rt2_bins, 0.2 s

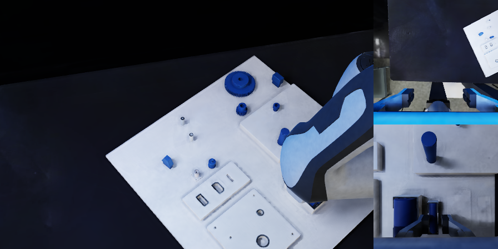R 439 -299 33, 0 0 -100, 45 -89 0, 18. L 321 258 307, -4 0 -100, 0 -100 0, 78. Camera 128 27 750, 54 -13 -83, -23 -97 0

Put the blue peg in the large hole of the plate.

0 129 129 140 128 128 128 187 128 128 128 128 128 128 0
